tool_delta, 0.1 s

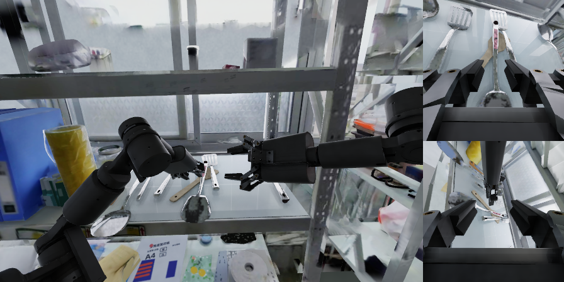R 46 216 442, -68 36 64, 14 -78 60, 56. L -73 321 577, 22 68 70, 97 -24 -7, 36. Base. Camera 403, -1 32 95, 100 2 0

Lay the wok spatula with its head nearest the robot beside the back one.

R500500500500500500503 L498502502500500500501 B500500500
